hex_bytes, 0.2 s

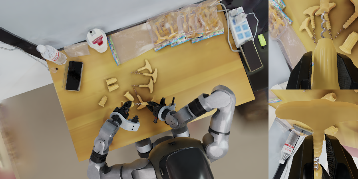R 73 834 -29, -60 72 35, -10 36 -93, 12. L -13 799 -34, 44 73 53, -26 67 -70, 25. Camera 978, 1 100 4, 100 -1 0

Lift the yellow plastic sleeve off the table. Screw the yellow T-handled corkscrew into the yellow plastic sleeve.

7E1805805800800800FFF800800800800800800FFF
